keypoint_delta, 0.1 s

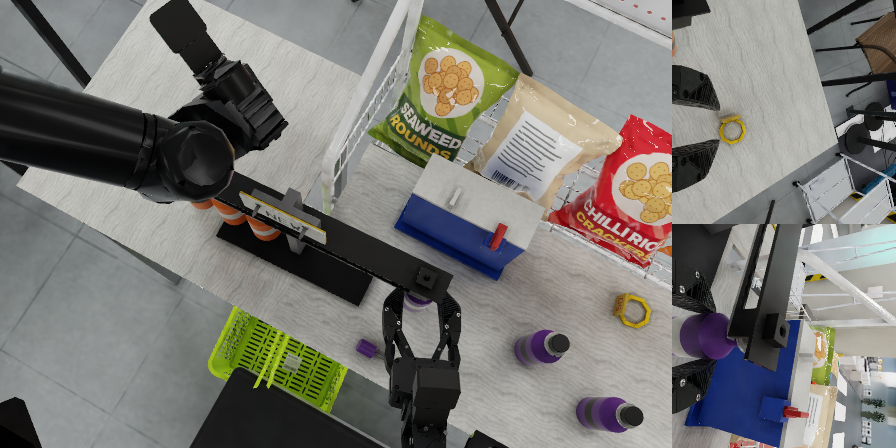R 118 862 142, 7 38 92, 100 0 -8, 46. L -164 804 413, -27 83 49, 79 -10 60, 33. Camera 975, 0 96 26, 100 0 0

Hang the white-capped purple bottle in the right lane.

R499500500511501500489501501 L500500500497500497504499503
